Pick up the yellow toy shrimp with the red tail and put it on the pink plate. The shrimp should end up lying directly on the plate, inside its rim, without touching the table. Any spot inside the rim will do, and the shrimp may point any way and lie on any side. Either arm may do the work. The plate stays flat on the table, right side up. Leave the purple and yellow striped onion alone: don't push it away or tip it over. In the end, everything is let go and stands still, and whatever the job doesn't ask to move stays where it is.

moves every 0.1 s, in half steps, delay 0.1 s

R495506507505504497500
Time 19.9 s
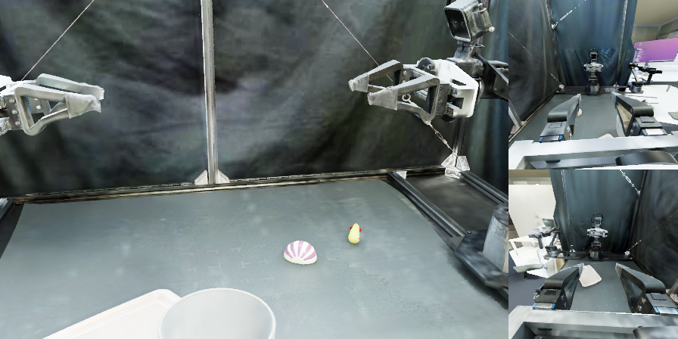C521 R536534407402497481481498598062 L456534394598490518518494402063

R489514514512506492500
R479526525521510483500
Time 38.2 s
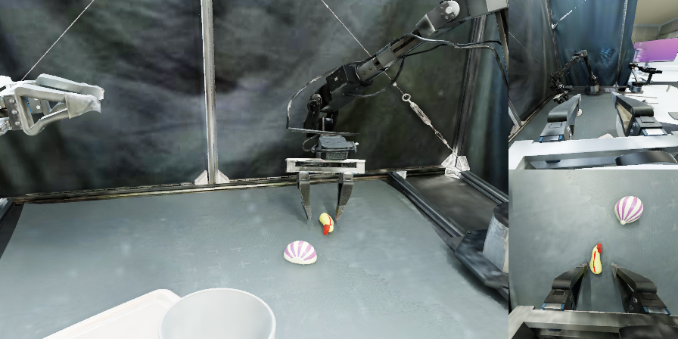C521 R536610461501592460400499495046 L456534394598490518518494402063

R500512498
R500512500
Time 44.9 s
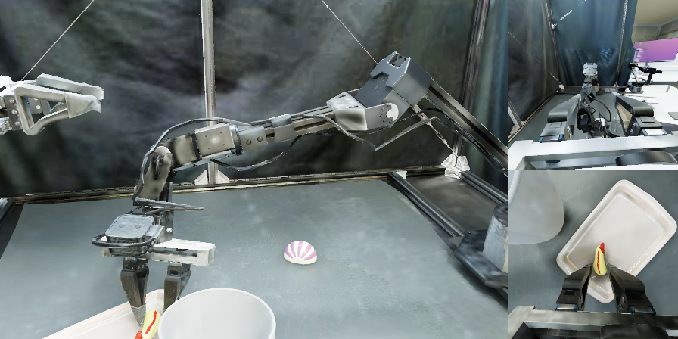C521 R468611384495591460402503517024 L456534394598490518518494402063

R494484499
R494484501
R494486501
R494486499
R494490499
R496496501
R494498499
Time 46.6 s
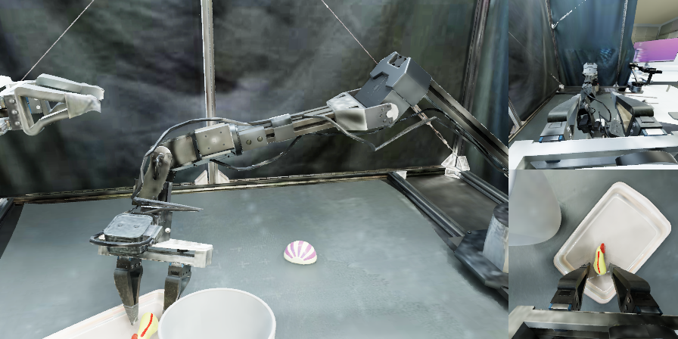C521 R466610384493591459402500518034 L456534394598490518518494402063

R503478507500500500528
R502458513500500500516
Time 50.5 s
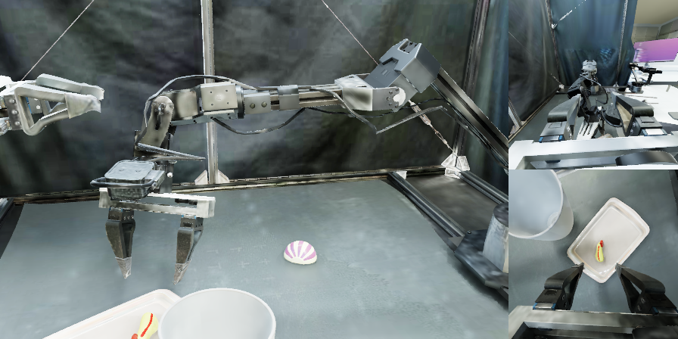C521 R468594388494591459402501517061 L456534394598490518518494402063

hold
hold
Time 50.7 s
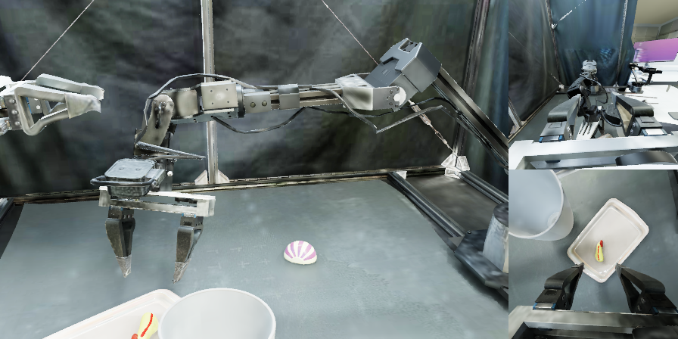C521 R468594388494591459402501517061 L456534394598490518518494402063

hold
hold
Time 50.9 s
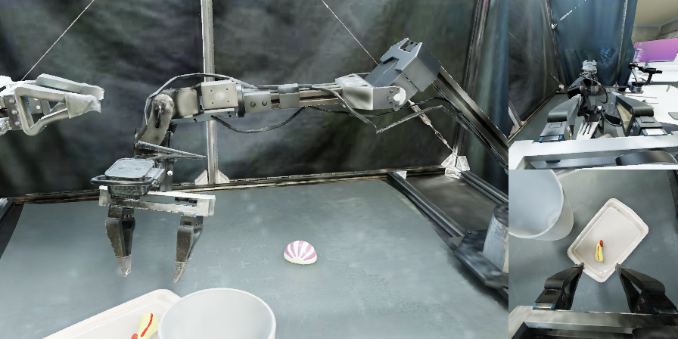C521 R468594388494591459402501517061 L456534394598490518518494402063

hold
hold
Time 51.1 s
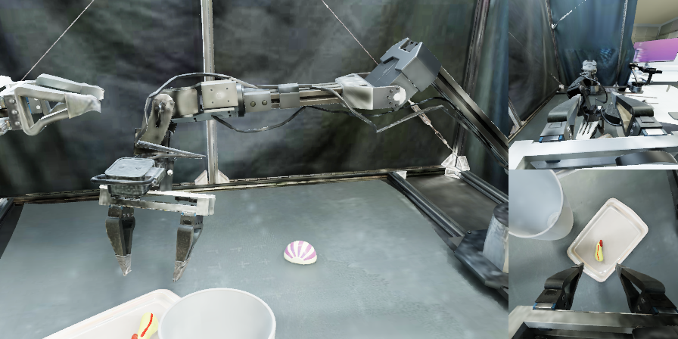C521 R468594388493591459402501518061 L456534394598490518518494402063

done
